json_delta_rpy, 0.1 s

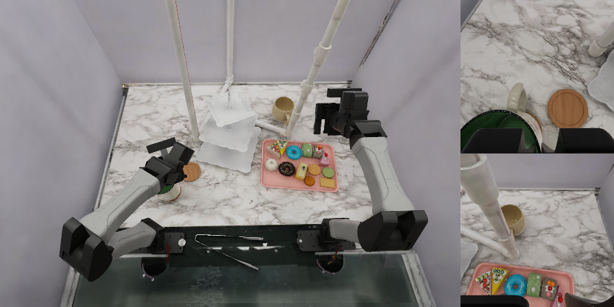R 339 -300 230, 74 1 -68, 1 -100 0, 74. L 209 239 114, 55 24 -80, 37 -93 -2, 5. Camera -167 42 961, 49 -1 -87, -1 -100 0

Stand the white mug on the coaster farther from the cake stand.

{"left": {"grip": 0.00}}
